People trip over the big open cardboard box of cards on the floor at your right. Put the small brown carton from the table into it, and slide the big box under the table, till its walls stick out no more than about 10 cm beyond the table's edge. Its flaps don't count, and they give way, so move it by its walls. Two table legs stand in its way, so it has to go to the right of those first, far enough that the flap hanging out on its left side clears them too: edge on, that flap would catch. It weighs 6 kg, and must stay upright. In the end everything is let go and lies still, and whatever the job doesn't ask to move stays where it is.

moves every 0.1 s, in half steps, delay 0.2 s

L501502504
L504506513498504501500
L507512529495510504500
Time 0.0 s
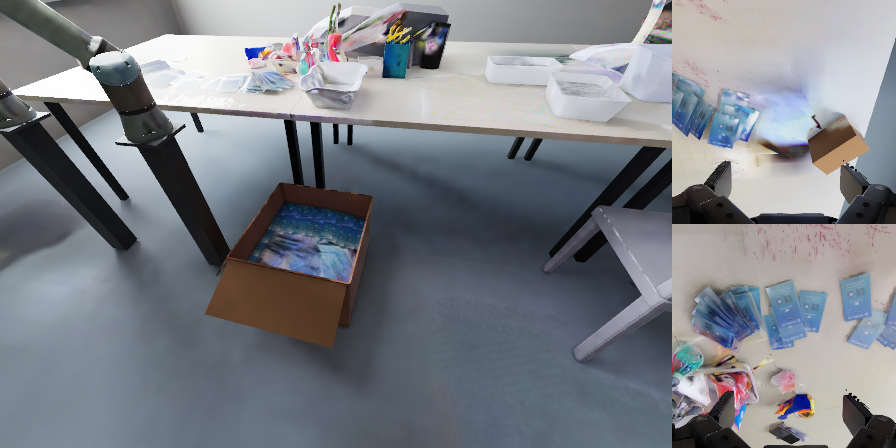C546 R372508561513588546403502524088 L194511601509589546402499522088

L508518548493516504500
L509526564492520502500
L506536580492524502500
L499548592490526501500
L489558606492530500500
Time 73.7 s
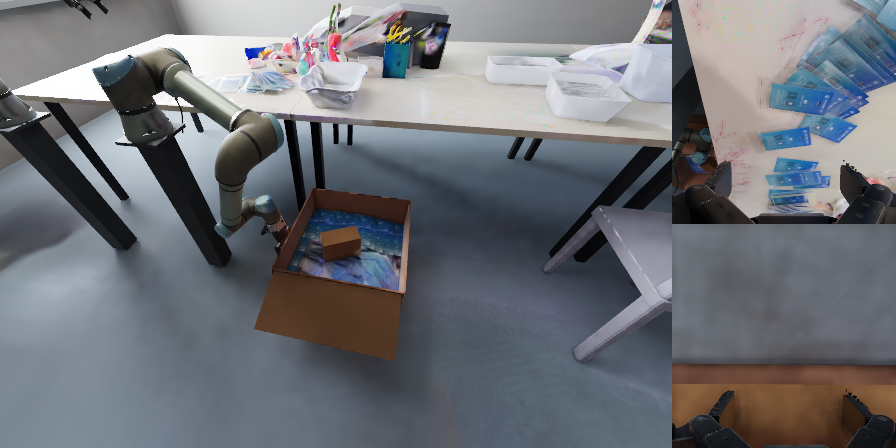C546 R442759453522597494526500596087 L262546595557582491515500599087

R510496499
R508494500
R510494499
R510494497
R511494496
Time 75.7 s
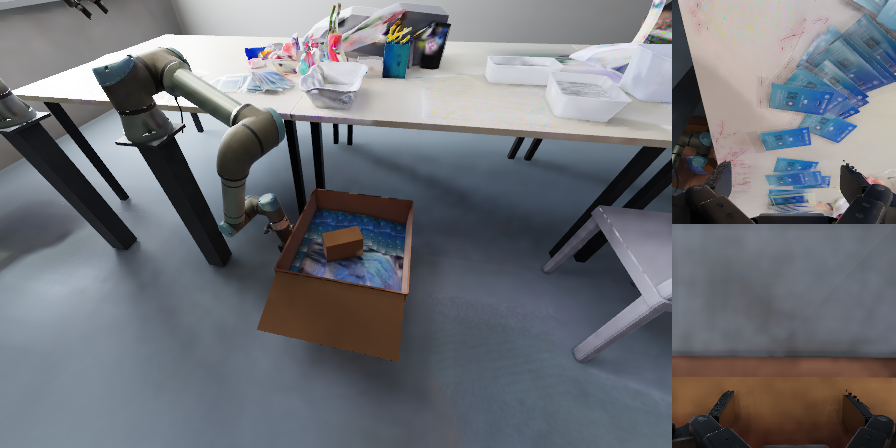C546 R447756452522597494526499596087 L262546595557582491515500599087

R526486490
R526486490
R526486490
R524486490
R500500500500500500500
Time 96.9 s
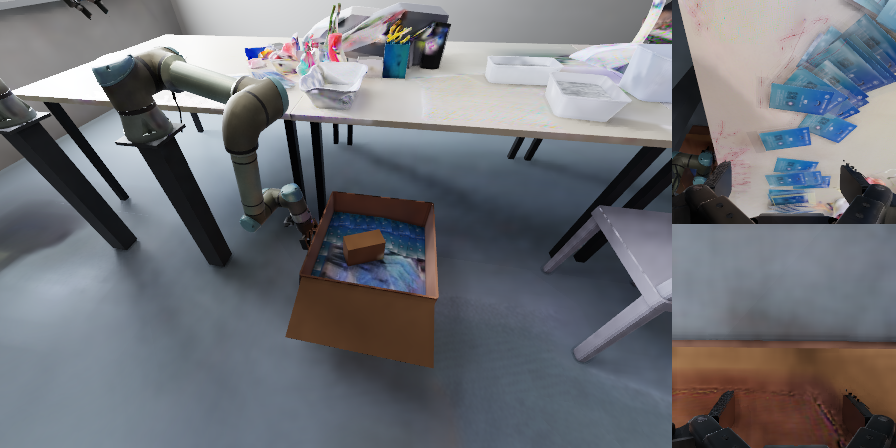C546 R472741448522597494525500597088 L262546595557582491515500599087

R525484492
R500500500500500500500
R500500500
R483508505
R490508501
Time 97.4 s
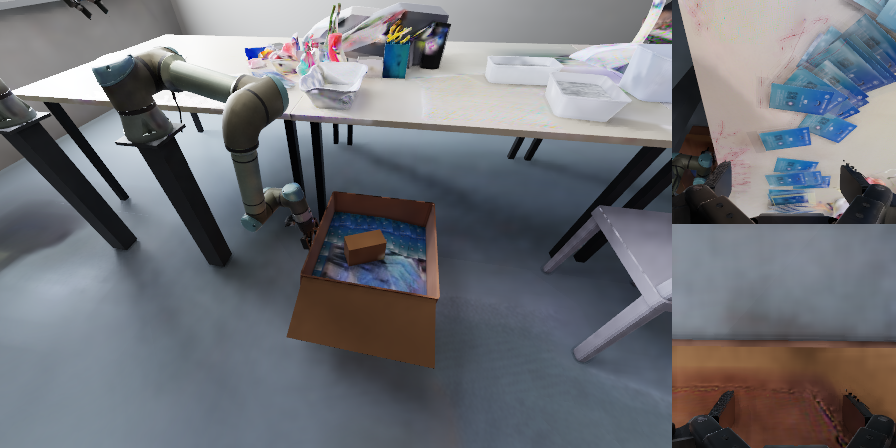C546 R473740448522597495525500597087 L262546595557582491515500599087

R494504500
hold
hold
hold
R498512499
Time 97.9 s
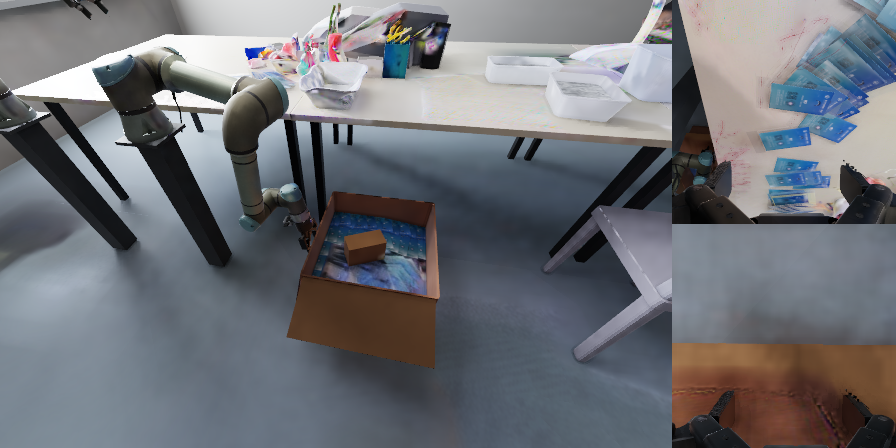C546 R471741448522597494525500597087 L262546595557582491515500599087

R496522495
R496532493
R496532493499500498500
R494532494
R494532494499500496500
R496530493
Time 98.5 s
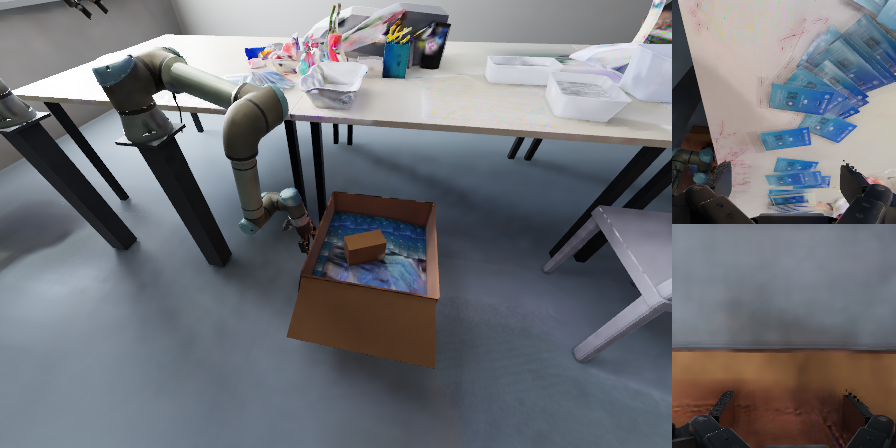C546 R470747447523597494525500597087 L262546595557582491515500599087

R496530495
R505514494
R510502497
R511492496
R513490496
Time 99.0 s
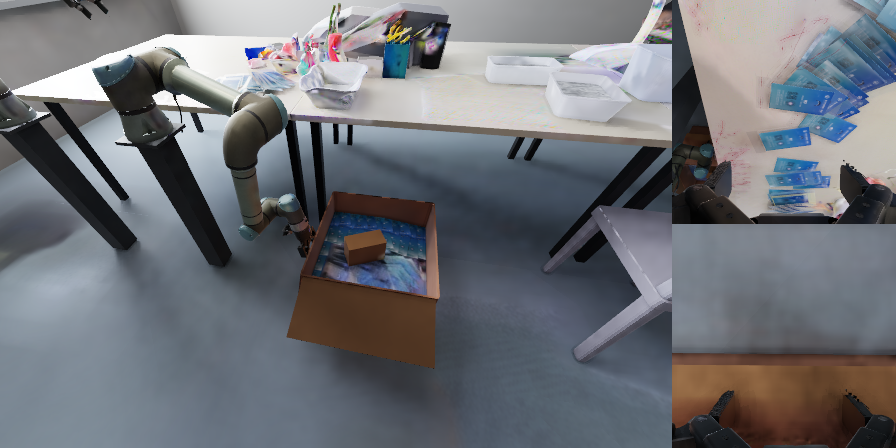C546 R469753446524597494525500597087 L262546595557582491515500599087

R511490496
R512490498
R512488498
R512490498
R513488496
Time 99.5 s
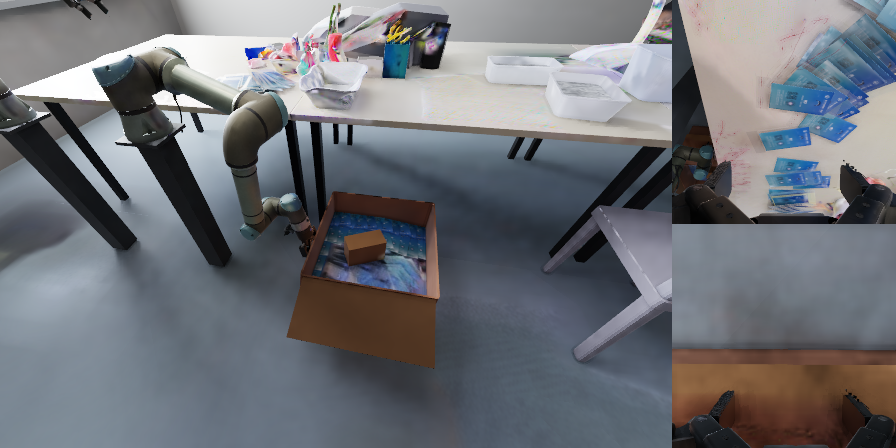C546 R471751445524597494525500597087 L262546595557582491515500599087

R515488495
R520484496
R522484495
R524482495
R525482492
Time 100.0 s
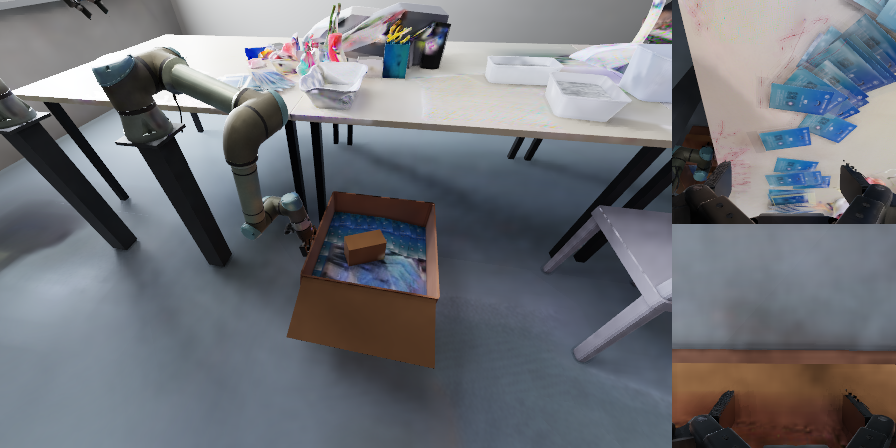C546 R471750445522597494525500597087 L262546595557582491515500599087

R525480492
R527480492
R527480492
R527480492
R527480492
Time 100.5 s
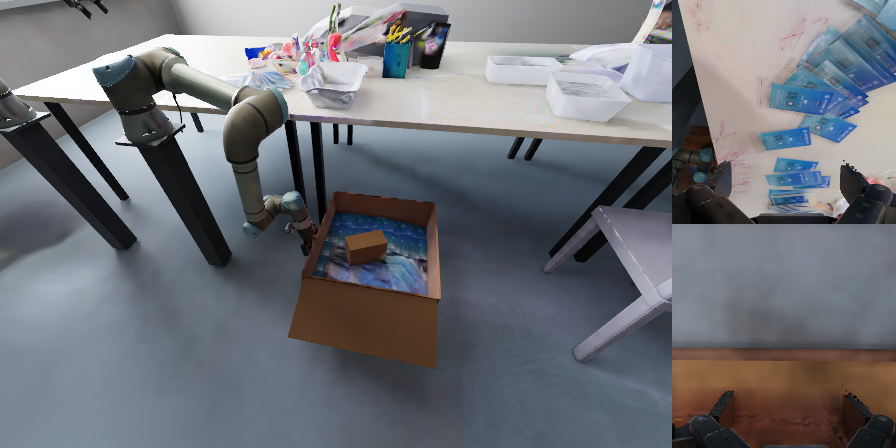C546 R473749445522597495525500597087 L262546595557582491515500599087

R527480492
R500500500500500500500
R500500500
R486512502
R490510503
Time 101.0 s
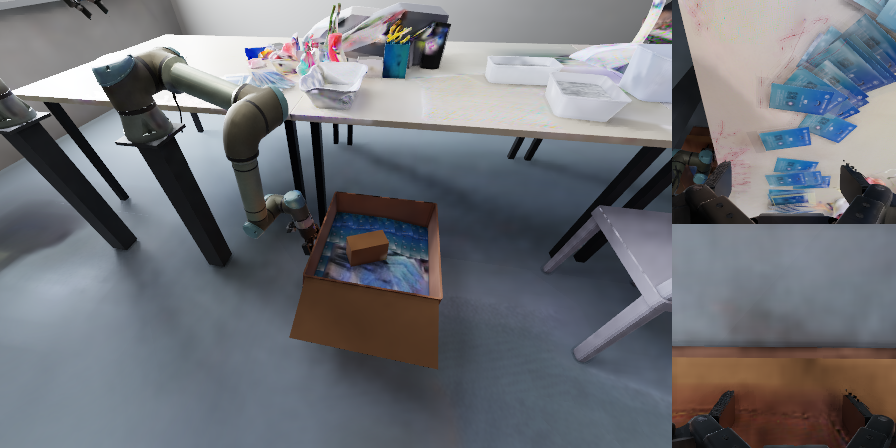C546 R474748445522597495525500597087 L262546595557582491515500599087

R496506501
hold
hold
hold
hold
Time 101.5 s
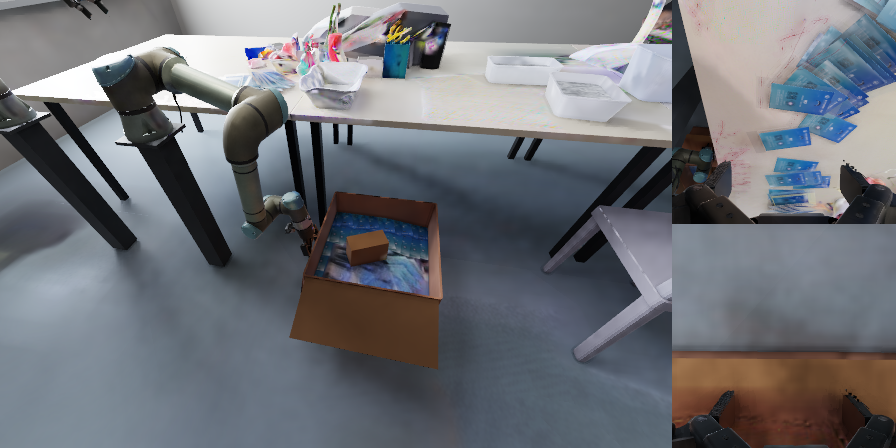C546 R472749445522597495525500597087 L262546595557582491515500599087

R506496498499500498500
R510494499498498494500
R514492498
R510492497
R510492497
R511490496
R511490496
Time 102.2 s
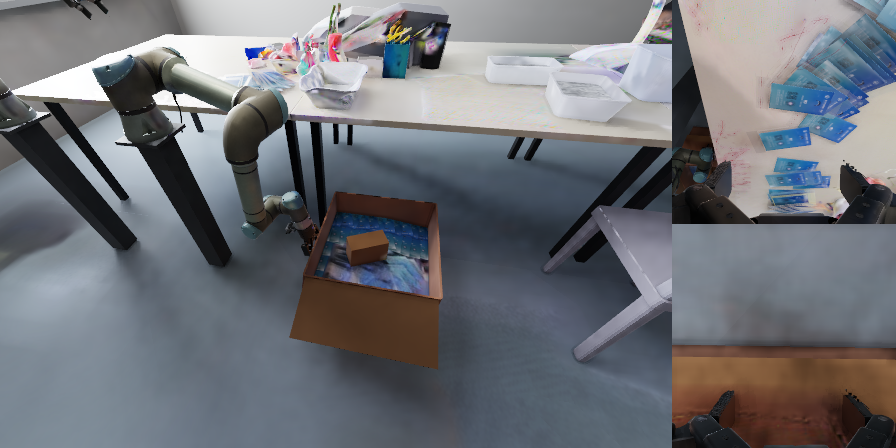C546 R474748445524597494524500597087 L262546595557582491515500599087

R513488496
R515486495
R519484494
R521482494
R523482493
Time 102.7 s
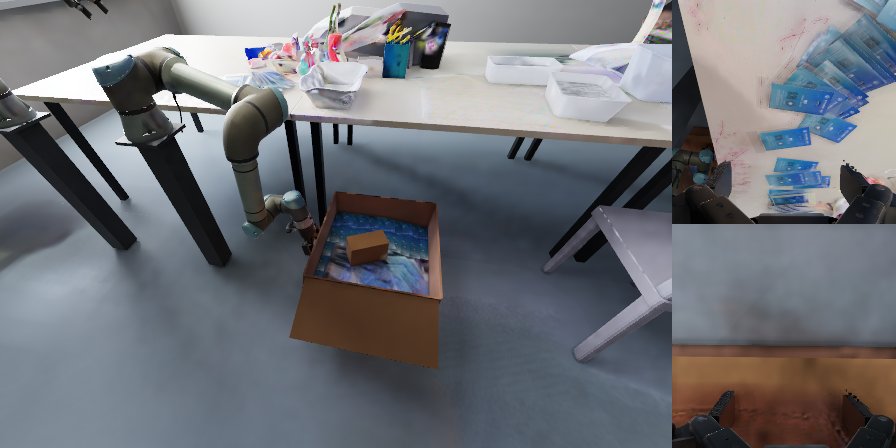C546 R474747445523597495525499597087 L262546595557582491515500599087

R525480492
R525480492
R527480492
R527480492
R527480492
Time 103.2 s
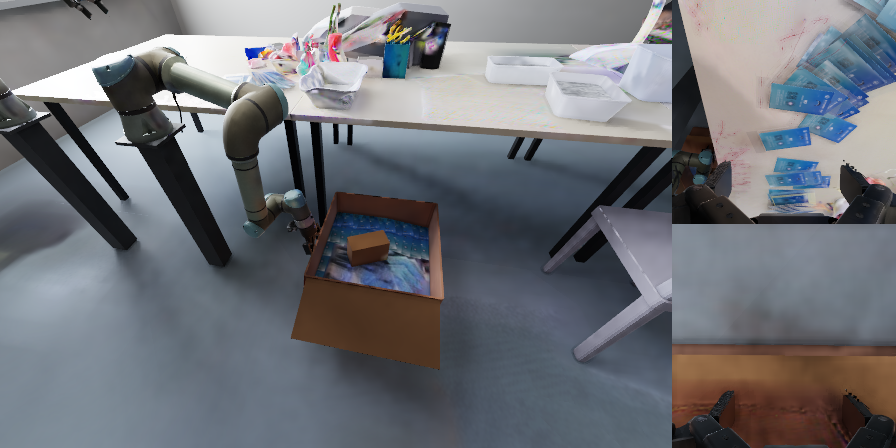C546 R475746445523597495525499597087 L262546595557582491515500599087

R526480490
R526480490
R524480490
R526480490
R527480492
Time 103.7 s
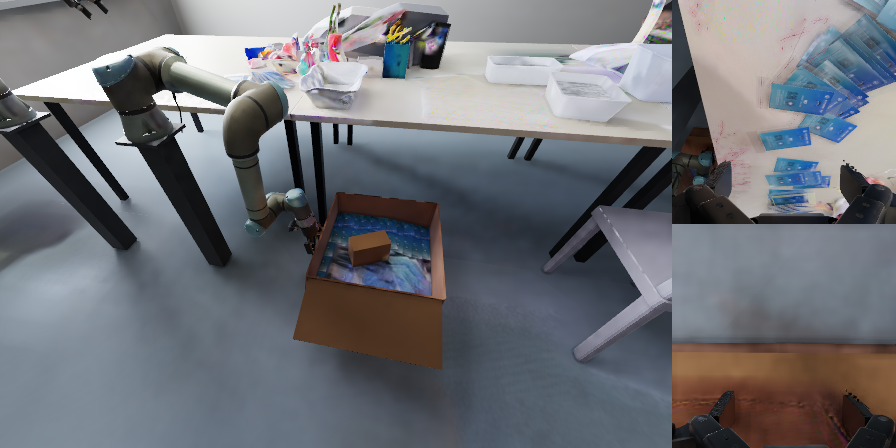C546 R477744444523597495525499597087 L262546595557582491515500599087

R500500500500500500500
hold
R489510504
R492510502
R494508502
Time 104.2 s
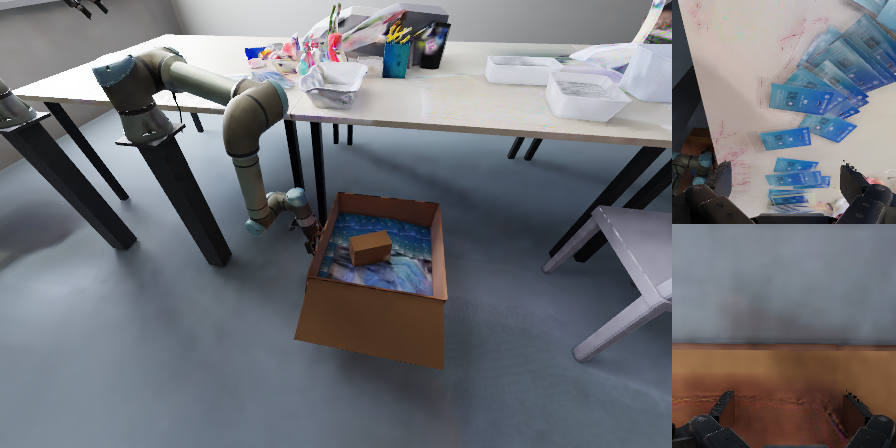C546 R477744444523597495525499597087 L262546595557582491515500599087

hold
hold
hold
R505496496499500498500
R509494495497500497500
R511492496
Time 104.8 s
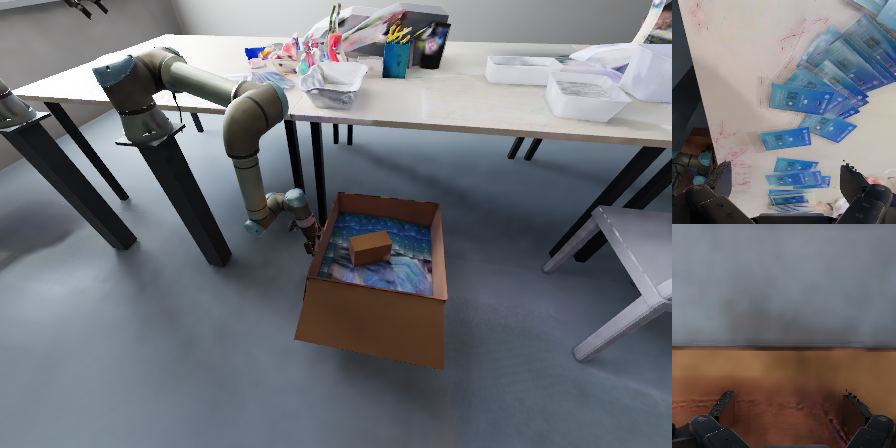C546 R477745445523597495524499597087 L262546595557582491515500599087

R511492496
R510492499
R511490496
R512490498
R514488498
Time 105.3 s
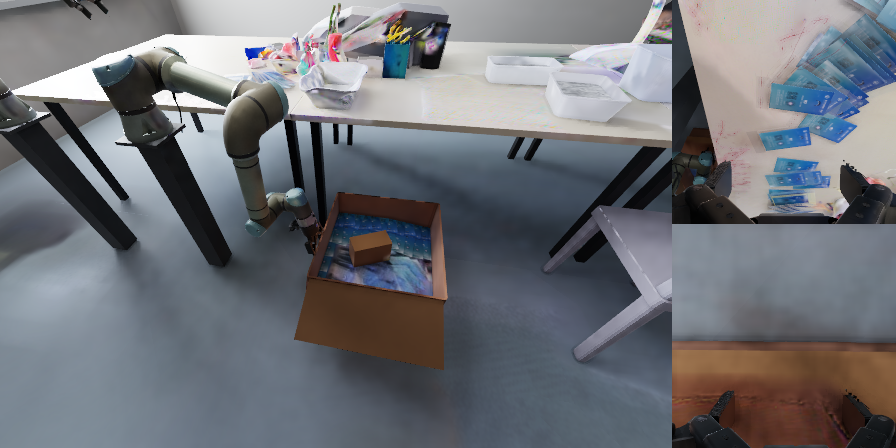C546 R478744444524597494525500597087 L262546595557582491515500599087

R516486497
R520484496
R522484495
R523482493
R525482492
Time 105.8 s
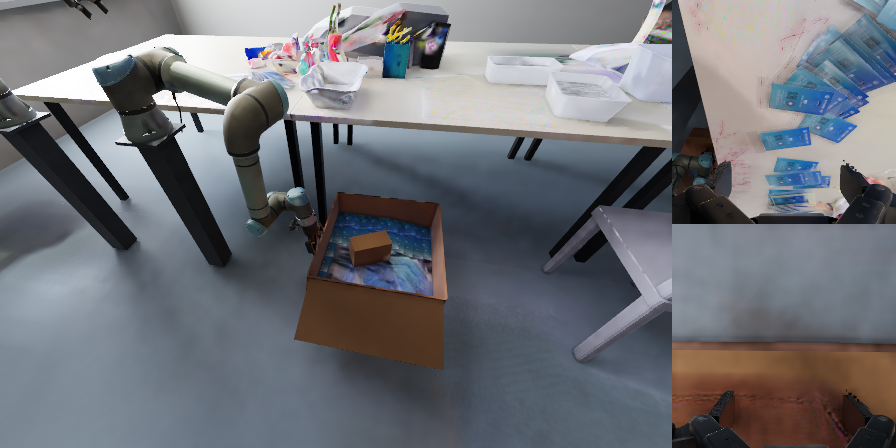C546 R478743444523597494525500597087 L262546595557582491515500599087

R527480492
R527480492
R527480492
R527480492
R527480492
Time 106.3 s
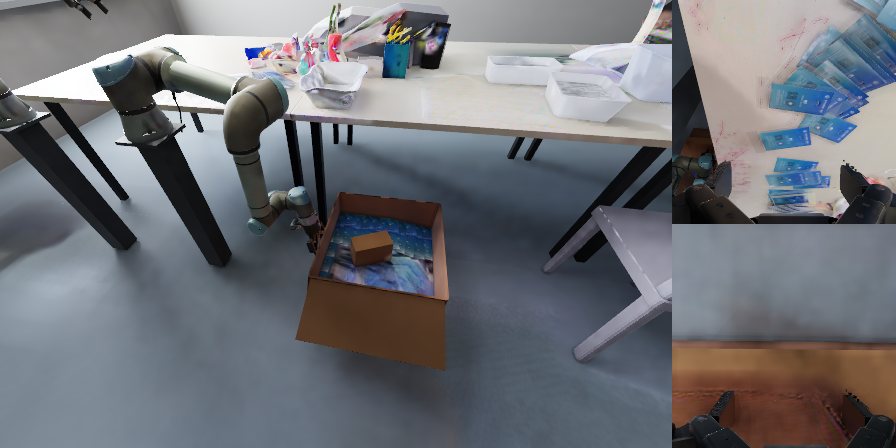C546 R480742444522597494525500597087 L262546595557582491515500599087

R527480492
R527480492
R527480492
R527480492
R527480492
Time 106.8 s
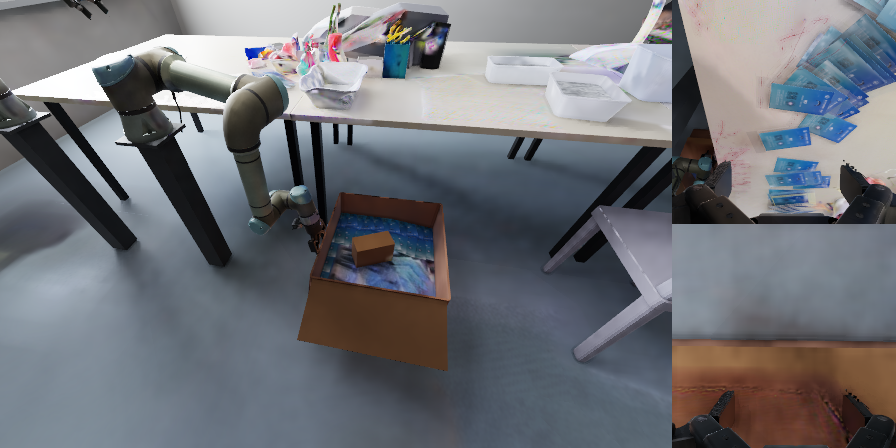C546 R482740443522597494525500597087 L262546595557582491515500599087

R527480494499498496500
R527480494
R527480494
R527480494
R525480492
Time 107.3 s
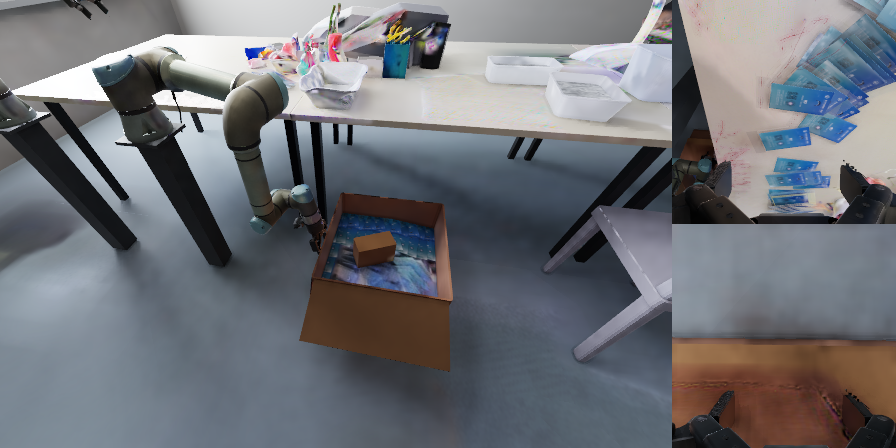C546 R483739443522597494524500597087 L262546595557582491515500599087

R525480492
R525480492
R527480494
R527480494
R527480494
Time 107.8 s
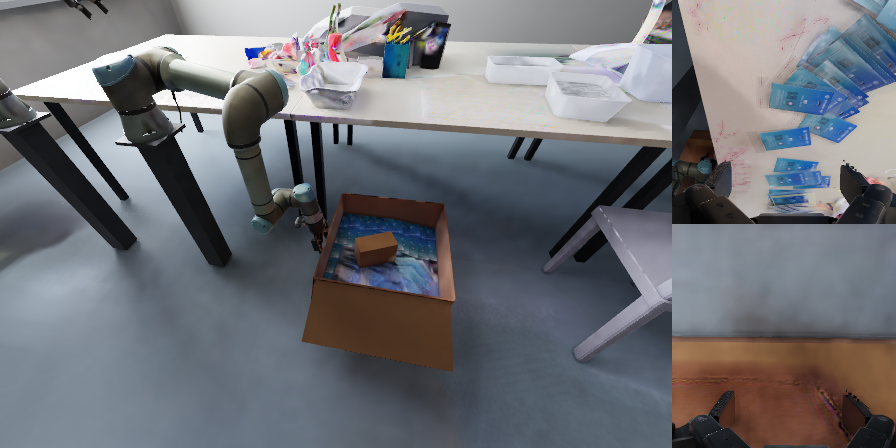C546 R485737442522597495524500597087 L262546595557582491515500599087

R500500500500500500500
R500500500
R487510504
R489510504
R494506502
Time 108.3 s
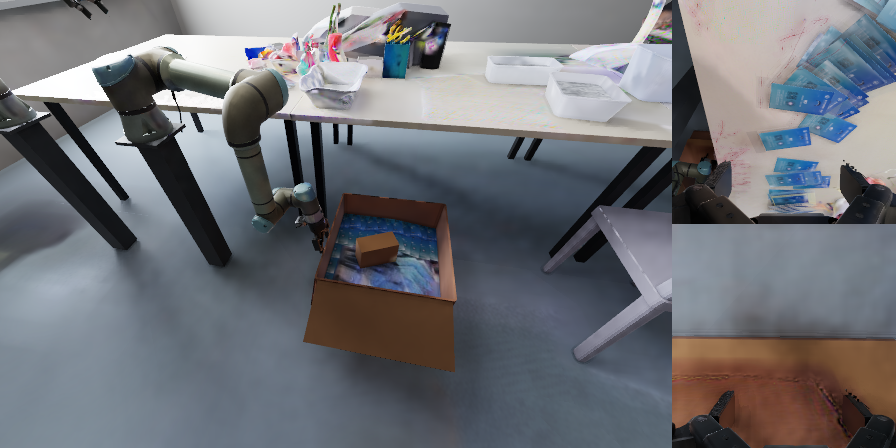C546 R485737442523597494524500597087 L262546595557582491515500599087

hold
hold
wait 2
R498512501
R496524501
R497532503499500498500
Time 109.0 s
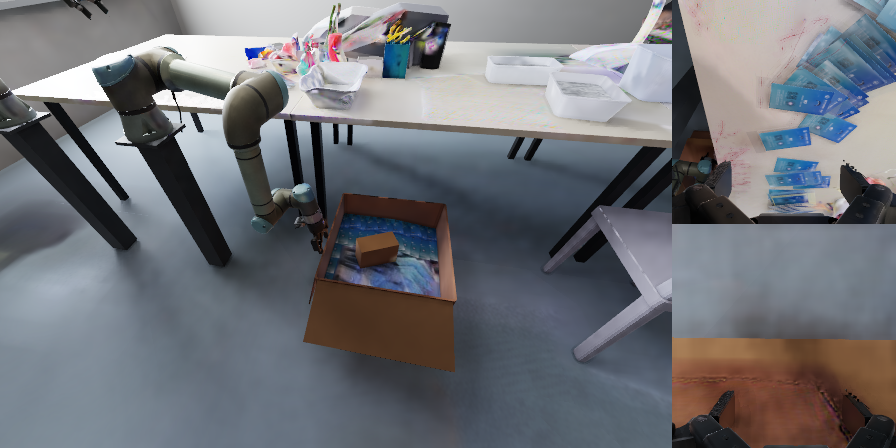C546 R484738443523597494524500597087 L262546595557582491515500599087

R497532503
R499532502499500496500
R498520501
R504504499
R510492497
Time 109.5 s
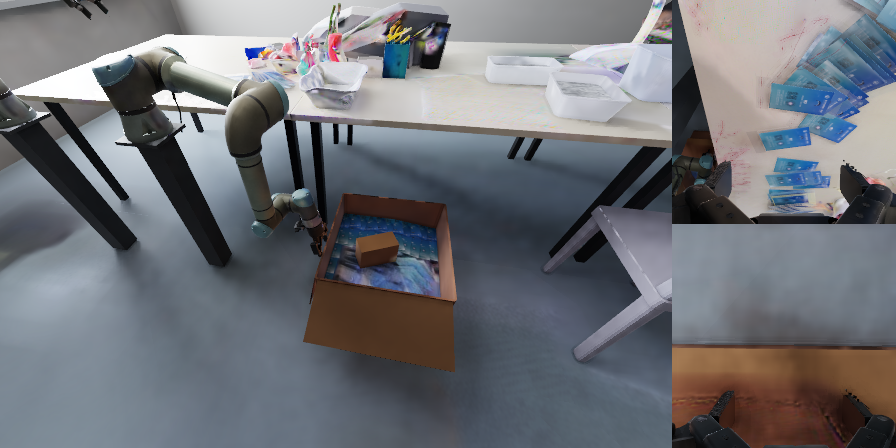C546 R484745443524597494524500597087 L262546595557582491515500599087

R513490496
R515488495
R514488498
R514488498
R512488498
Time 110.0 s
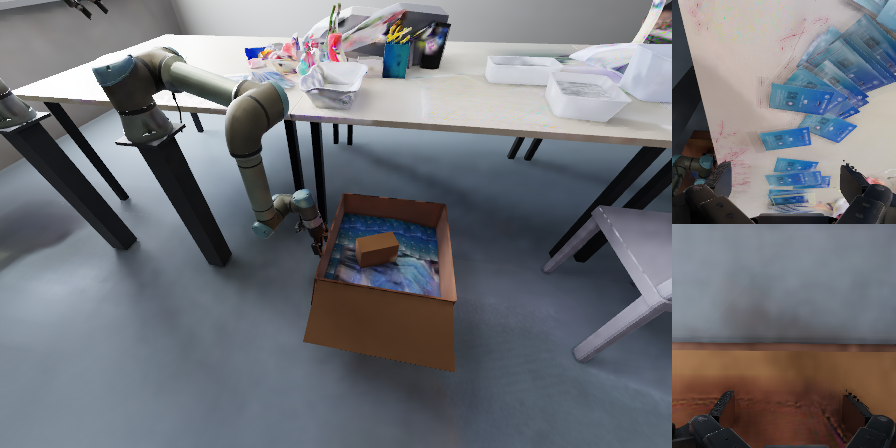C546 R485744443524597494524500597087 L262546595557582491515500599087

R513486496
R515484495
R519484494
R521482494
R524480495
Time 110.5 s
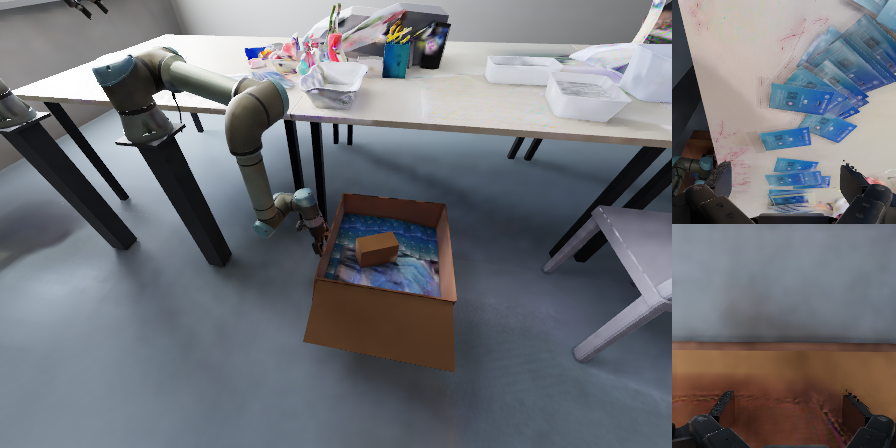C546 R485744443523597495524500597087 L262546595557582491515500599087

R527478492
R527478492
R527478492
R527476492
R500500500500500500500
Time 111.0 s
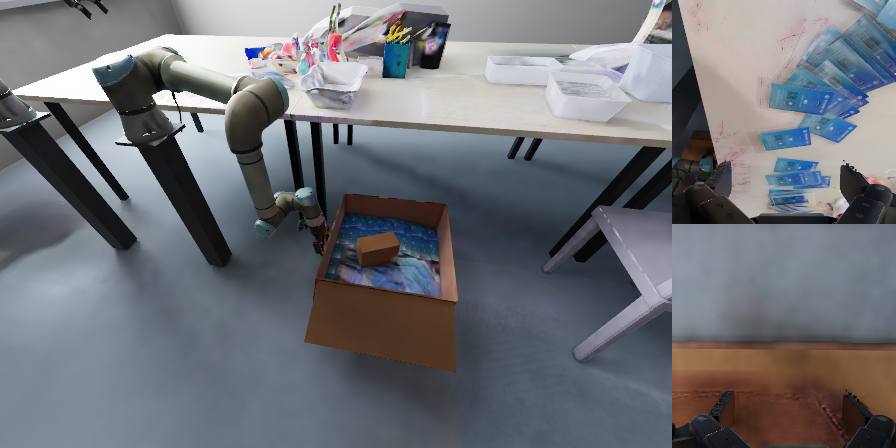C546 R487742443522597495524500597087 L262546595557582491515500599087

R500500500
R487514504
R492510502
R496504501
hold
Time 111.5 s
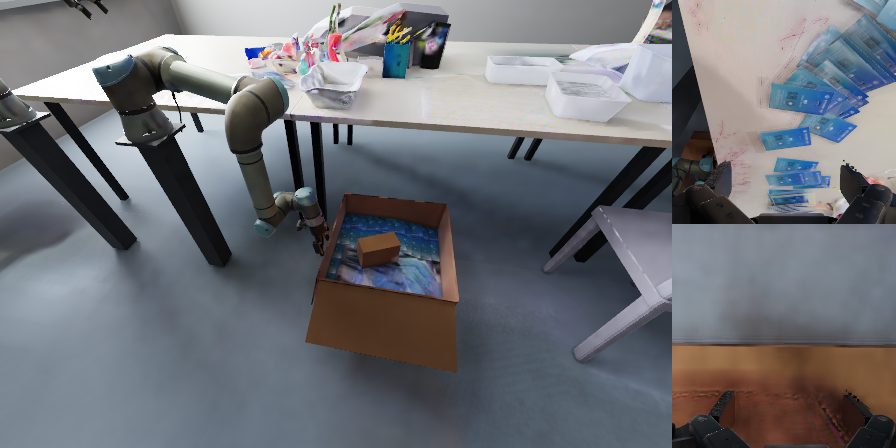C546 R486743443522597495524500597087 L262546595557582491515500599087

hold
R506496498499500498500
R511494496499500496500
R513492496
R511490496
